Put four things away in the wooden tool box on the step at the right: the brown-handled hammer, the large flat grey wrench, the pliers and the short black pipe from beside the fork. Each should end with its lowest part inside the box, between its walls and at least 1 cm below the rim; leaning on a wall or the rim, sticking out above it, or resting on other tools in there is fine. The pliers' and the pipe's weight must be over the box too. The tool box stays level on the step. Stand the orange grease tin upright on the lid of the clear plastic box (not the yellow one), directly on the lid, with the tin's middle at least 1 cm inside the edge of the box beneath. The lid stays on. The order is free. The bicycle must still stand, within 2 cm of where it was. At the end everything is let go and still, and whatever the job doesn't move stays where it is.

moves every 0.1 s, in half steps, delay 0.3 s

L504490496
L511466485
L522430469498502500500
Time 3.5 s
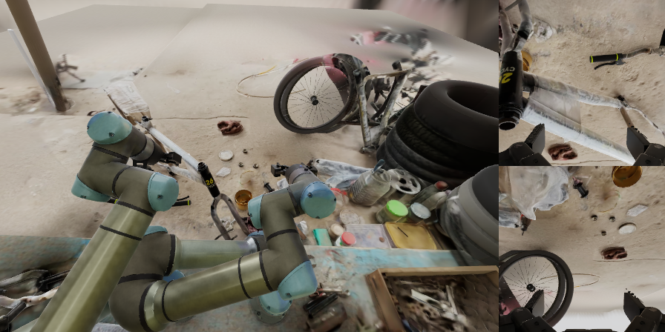C549 R542633370501555584400500501087 L425636371500588547400500501087

L527402450496502500500
L524388434494502500500
L513388425
L503398424498502502500
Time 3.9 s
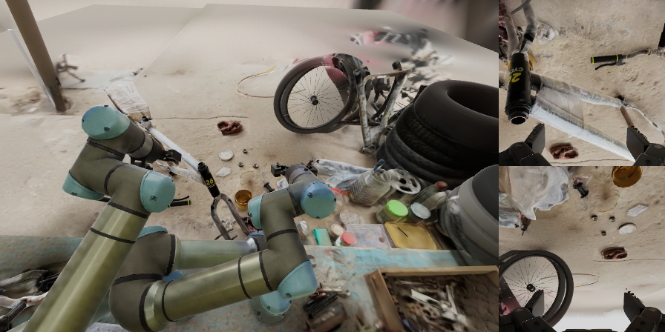C549 R542633370501555584400500501087 L427629367501588547400500501087

L496418434
L495448454
L497476480
L498494494
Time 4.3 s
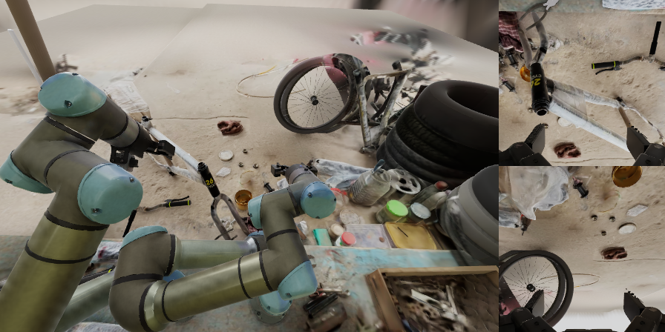C549 R542633370501555584400500501087 L430610354500590544400499502087

hold
hold
hold
hold
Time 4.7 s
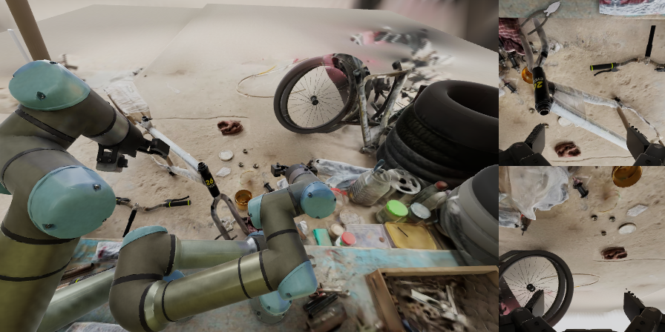C549 R542633370501555584400500501087 L429605350500590544400499503087

R500502500
R504508502494498504500
R508520504489494509500
R513532509481490515500
R517546515477488515500
R518562525471488518500
R516580535465486516500
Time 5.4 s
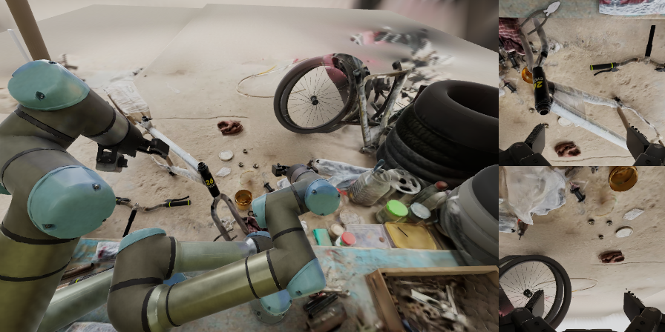C549 R542635371497558581400497499087 L429605350500590545400499503087

R513596549459484515500
R506614562457484511500
R494634572454484507500
R479652579454484503500
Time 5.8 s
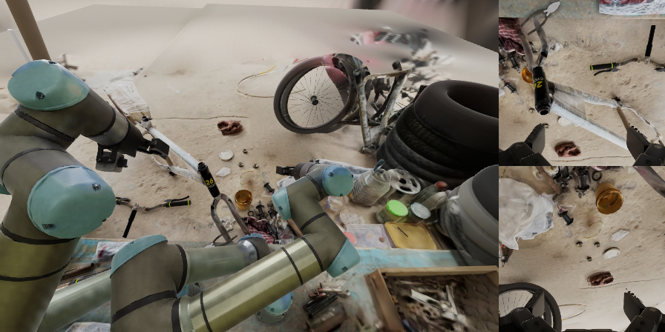C549 R545647376484571568401486492087 L429605350500590545400499503087

R461666583454484497500
R445678582455484491500
R429684577457484485500
R416686569461484480500
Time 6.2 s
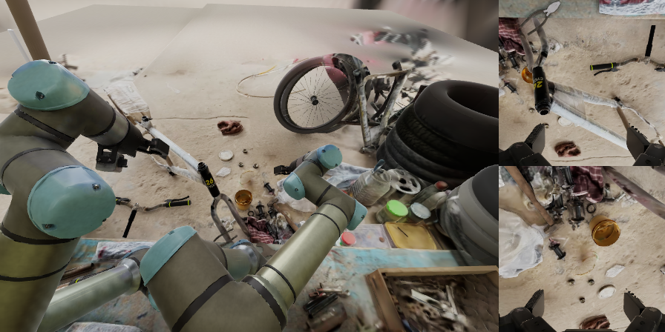C549 R545668387476585547403479488087 L429605350500590545400499503087

R407682556467486478500
R404674542473488478500
R407660526479488477500
R413640515483488477500
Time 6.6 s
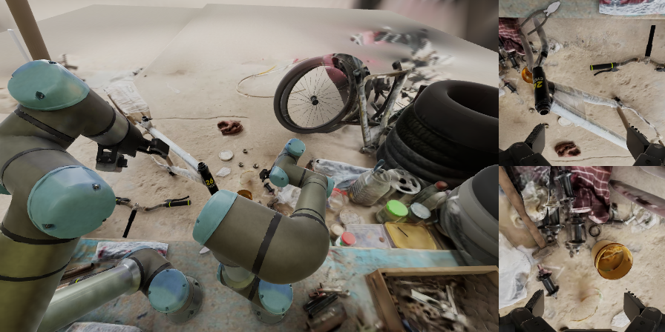C549 R531705402481597517403484483087 L429605350500590545400499503087

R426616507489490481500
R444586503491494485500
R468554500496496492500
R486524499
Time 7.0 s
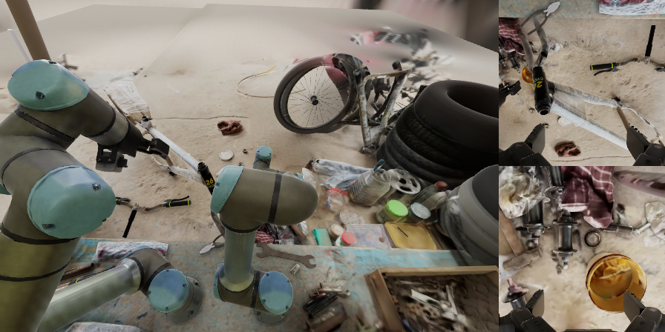C549 R514733406495600503403495477087 L429605350500590545400499503087

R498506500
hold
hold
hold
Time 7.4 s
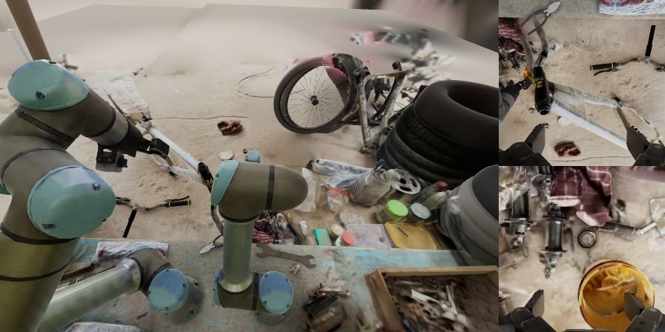C549 R509742407500600500403500475087 L429605350500590545400499503087

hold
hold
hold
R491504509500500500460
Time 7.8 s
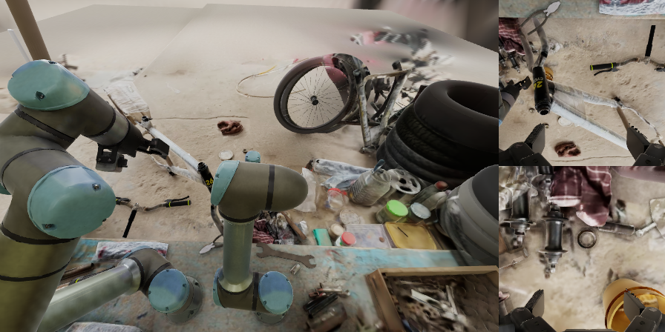C549 R509742407500600500403500475087 L429605350500590545400499503087

R483508515500500500460
R477510521500500500460
R477510521500500500475
R477508523500500500491
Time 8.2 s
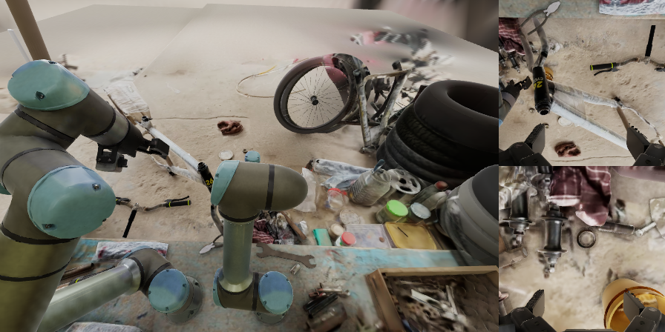C549 R508742407500600500403500474078 L429605350500590545400499503087

R479508521
R479508521
R479510521
R477510523
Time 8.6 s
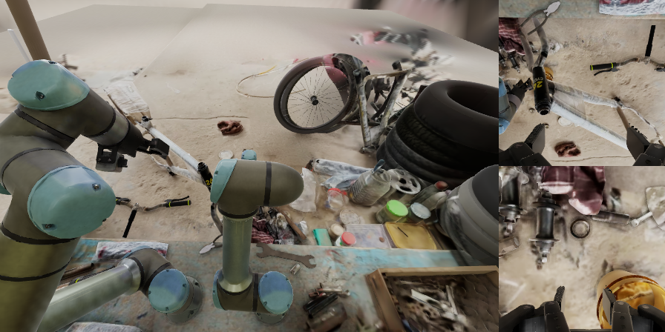C549 R504744411500600500403500474045 L429605350500590545400499503087

R477510521
R477510521
R479510521
R487518515
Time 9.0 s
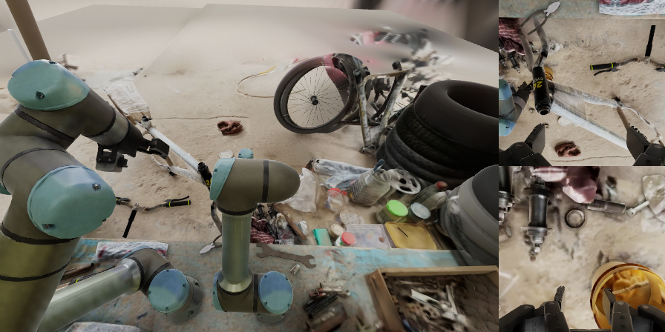C549 R500746415500600500403499474045 L429605350500590545400499503087

R494526506
R500532500
R500532498
R500530500
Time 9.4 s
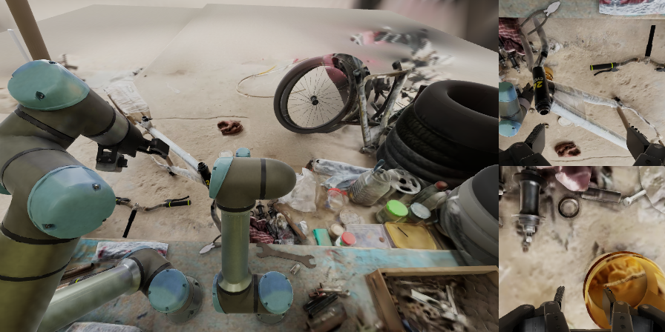C549 R497748418500600500403499474045 L429605350500590545400499503087

R500528500
R500526500
R500516500
R500508500500500498460
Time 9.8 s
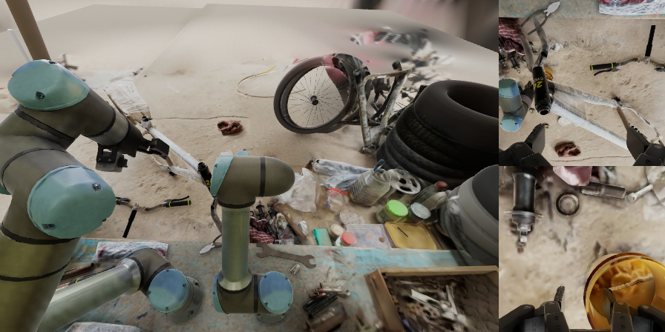C549 R497754418500600500403499474045 L429605350500590545400499503087

R500500500500500498460
R502500500500500500460
R502498500500502500473
R502498500500502500490
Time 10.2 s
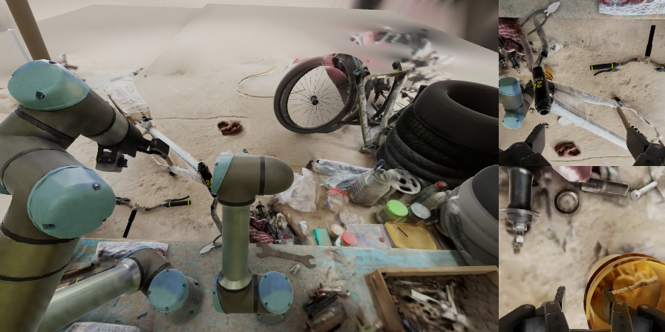C549 R497757418500600500403500474035 L429605350500590545400499503087

R502498500500502500495
R502498502500500500495
R502498502500500500495
hold
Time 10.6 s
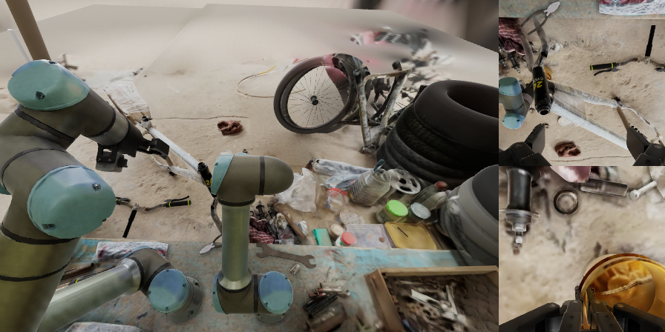C549 R496757418500600499403500475006 L429605350500590545400499503087

hold
hold
hold
R502488500
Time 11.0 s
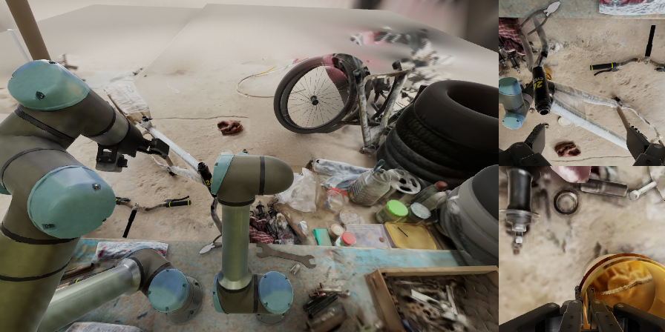C549 R497757418500600499403500475006 L429605350500590545400499503087

R502476500
R500464500
R500462502
R500462502
R500464502
R500476502
R500488502
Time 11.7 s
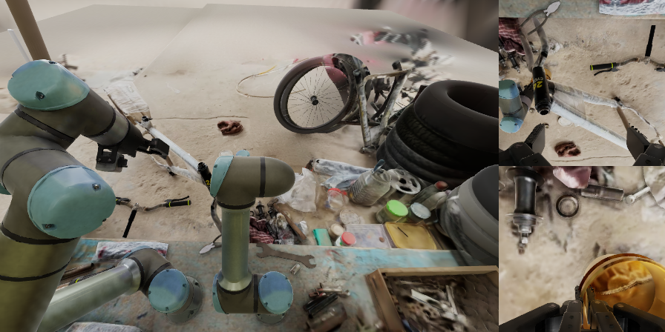C549 R497751418500600499403500475006 L429605350500590545400499503087

hold
hold
hold
R514494505502502500495
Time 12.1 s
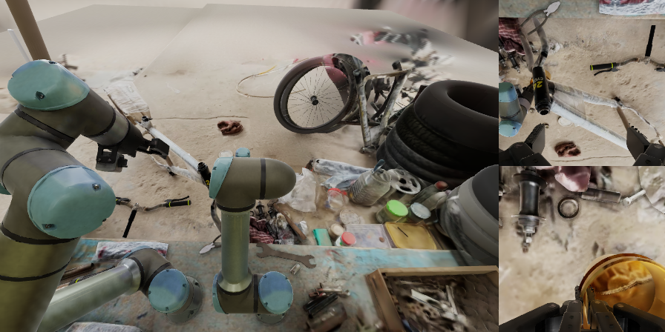C549 R497748418500600499403500475006 L429605350500590545400499503087

R553480517502510500495
R612458533500522500495
R677434543500536500495
R731414540500546500495
R776398519500554500495
R687430507500536500495
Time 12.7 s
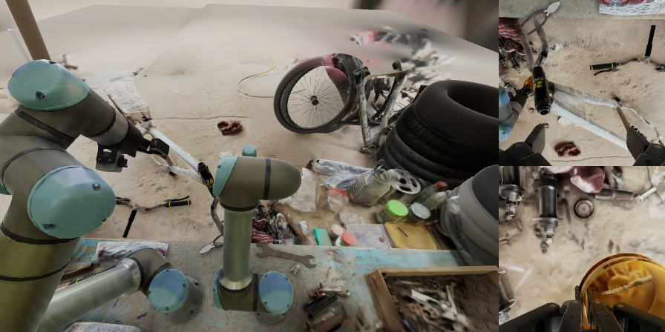C549 R509743422500600500401500483006 L429605350500590545400499503087

R705420483500540500495
R734408456500546500495
R716414459500542500495
R706414433500542500495
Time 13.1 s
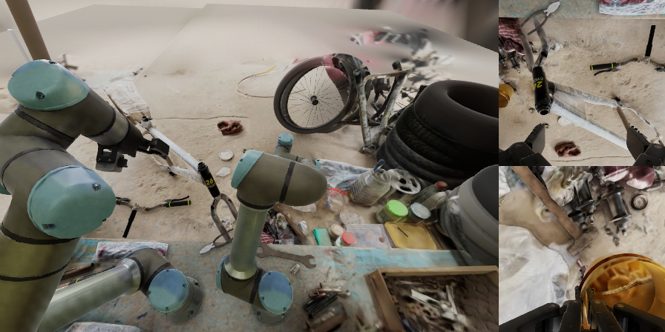C549 R549729425500600500400500510006 L429605350500590545400499503087

R716402401500548500495
R697410410500544500495
R670416395500540500495
R663416376500540500495
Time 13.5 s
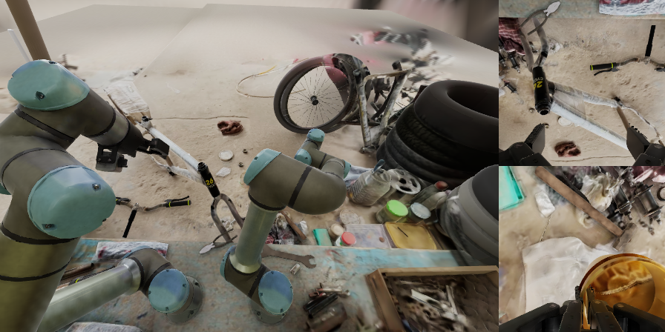C549 R588713416500600499407500536006 L429605350500590545400499503087

R649424389502536500495
R616432393500530500495
R596438396500528500495
R610426373500534500495
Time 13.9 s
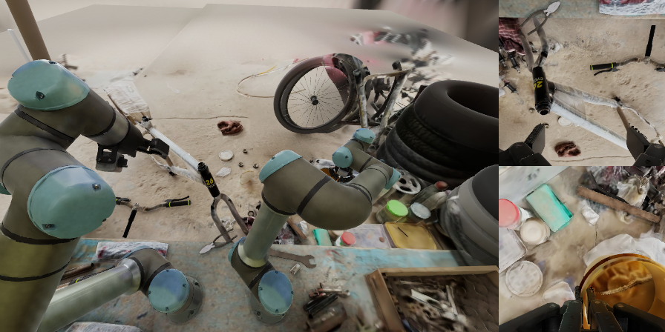C549 R619698398500600500419500558006 L429605350500590545400499503087

R563454420500522500495
R528480464500510500495
R505494492
hold
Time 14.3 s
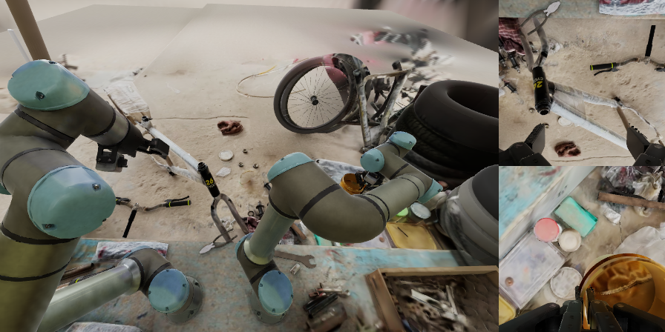C549 R640685376500600500433500574006 L429605350500590545400499503087

hold
hold
hold
R527528488
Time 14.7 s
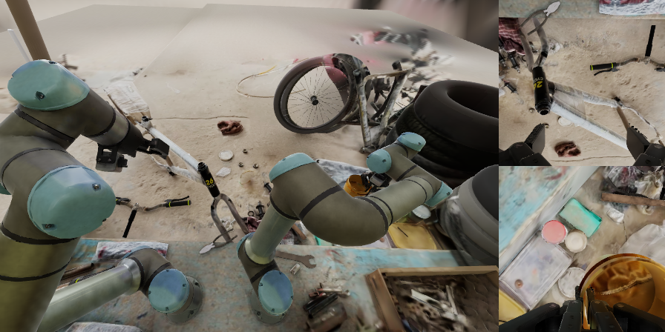C549 R643683373500600500435500576006 L429605350500590545400499503087

R591596454500496500495
R660682404500492500495
R623648418500492502495
R618666395500492502495
R603664387500492502495
R605674375500494500495
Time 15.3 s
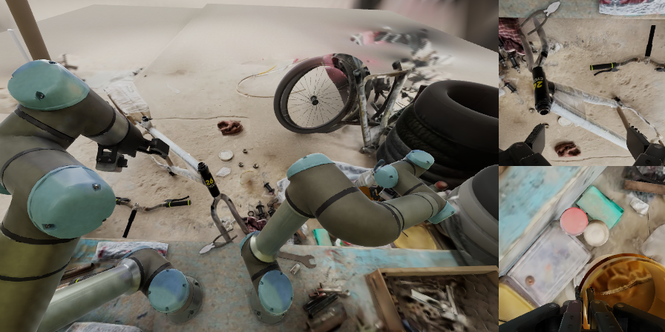C549 R660702363500600500433500574006 L429605350500590545400499503087

R546588437
R509526483
hold
hold
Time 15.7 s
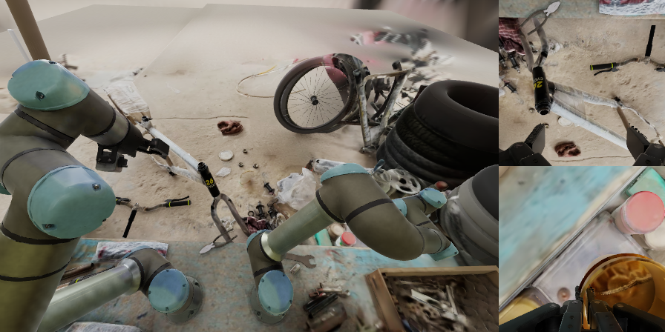C549 R677727345500600500430500571005 L429605350500590545400499503087

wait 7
R500512500
R500524500
R502532500
R502532500
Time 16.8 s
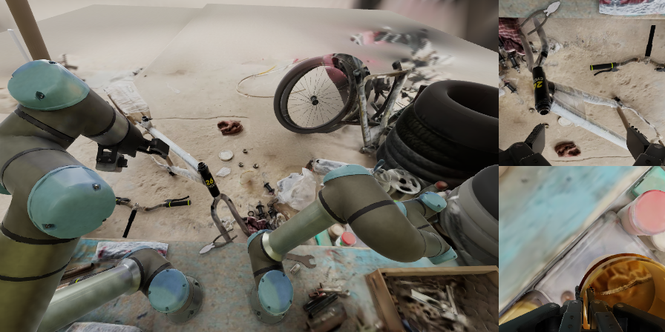C549 R678730343500600500430500571005 L429605350500590545400499503087

R502532500
R500534500
R500534500
R500522500
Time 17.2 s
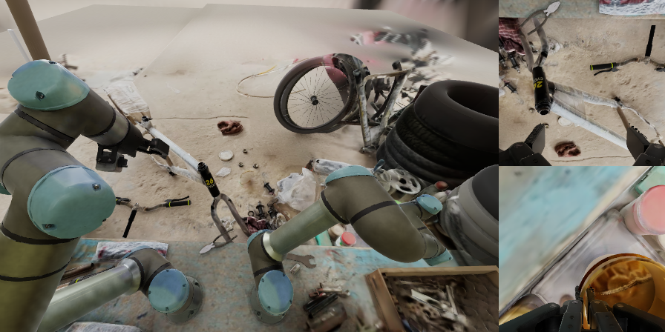C549 R678736343500600500430500571005 L429605350500590545400499503087

R502514500
R502510500
R502510500500500500518
R500504500500500500518
